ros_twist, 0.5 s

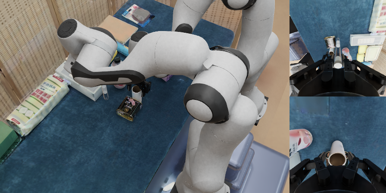R 424 -6 79, -1 14 -99, -100 -1 1, 66. L 497 136 327, -4 -28 -96, 99 -14 0, 21. Camera -29 699 1281, 28 -48 -83, -87 -50 0

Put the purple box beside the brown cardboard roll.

right_twist: {linear: {x: -0.002, y: -0.037, z: 0.022}, angular: {x: 0.01, y: 0.01, z: -0.01}}
right_gripper: {position: 0.085}
left_twist: {linear: {x: 0.000, y: 0.000, z: 0.000}, angular: {x: 0.00, y: 0.00, z: 0.00}}
left_gripper: {position: 0.000}
